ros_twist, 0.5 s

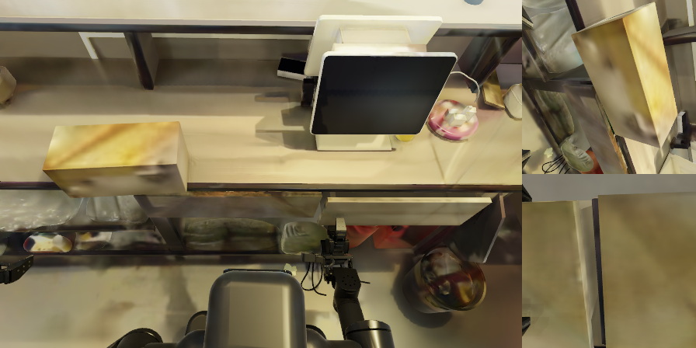R 488 -302 -172, 92 0 39, -39 -1 92, 96. L 260 534 191, 70 -41 -59, -49 -87 2, 105. Camera -2 2 958, 51 -3 -86, -1 -100 2

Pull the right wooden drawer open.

right_twist: {linear: {x: -0.207, y: -0.001, z: -0.001}, angular: {x: 0.00, y: 0.00, z: 0.00}}
right_gripper: {position: 0.094}
left_twist: {linear: {x: 0.000, y: 0.000, z: 0.000}, angular: {x: 0.00, y: 0.00, z: 0.00}}
left_gripper: {position: 0.105}
